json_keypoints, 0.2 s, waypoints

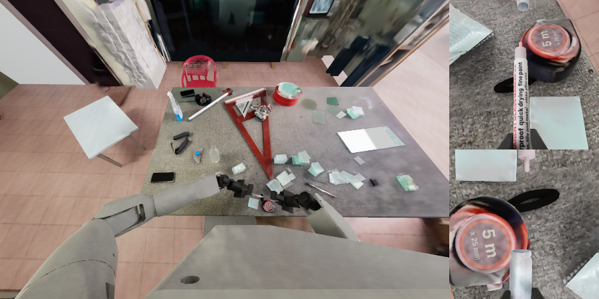R 242 -243 103, 10 32 -94, 96 -28 1, 11. L 285 -94 101, -22 -80 -56, -96 28 -1, 10. Base. Camera 161 61 884, 47 0 -88, 0 -100 0
{"right": {"points": [230.4, -281.0, 215.8, 227.5, -238.1, 102.6, 257.4, -246.9, 102.9]}, "left": {"points": [312.3, 1.7, 167.8, 271.1, -89.9, 100.6, 299.9, -98.3, 101.0]}, "base": [0.0, 0.0, 0.000]}

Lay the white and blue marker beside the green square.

{"right": {"points": [220.4, -271.6, 201.7, 221.6, -229.4, 89.0, 240.8, -235.1, 88.8]}, "left": {"points": [310.6, 29.0, 149.7, 273.9, -63.4, 81.7, 293.1, -68.9, 81.8]}, "base": [-0.2, -0.5, -0.001]}
